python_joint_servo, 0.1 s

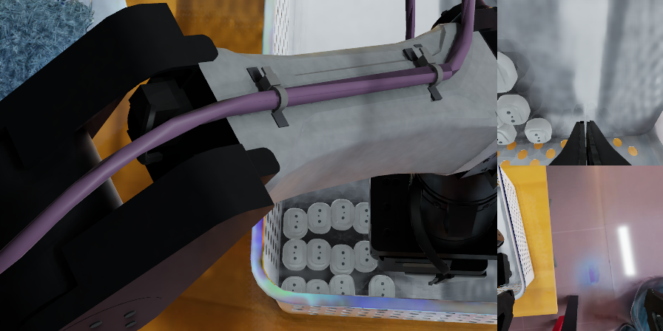R joints -12 75 90 -79 -6 -12, 273 -270 300, 45 1 -89, 2 -100 0, 90. L joints -47 125 90 -59 11 -60, 245 -79 27, -18 -9 -98, 24 -97 4, 1. Camera 25 -6 770, 33 10 -94, 29 -96 0
right.servo_j([-0.218, 1.303, 1.566, -1.384, -0.107, -0.214])
right.gripper.move(0.090)
left.servo_j([-0.820, 2.176, 1.574, -1.025, 0.192, -1.048])
left.gripper.move(0.001)

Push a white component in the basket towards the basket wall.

left.servo_j([-0.819, 2.177, 1.519, -1.029, 0.205, -1.055])
left.gripper.move(0.000)
